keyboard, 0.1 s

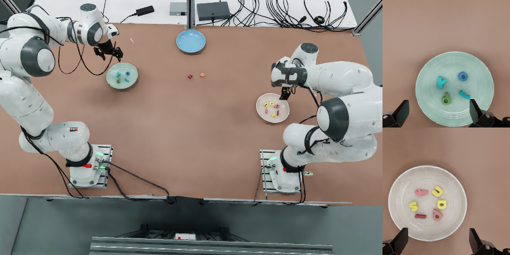R 505 1055 643, 4 100 1, 10 -1 99, 89. L -455 1058 857, 0 100 0, 99 0 -12, 89. Camera 1198, 1 93 38, 100 -1 0

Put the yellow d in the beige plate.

R> x1
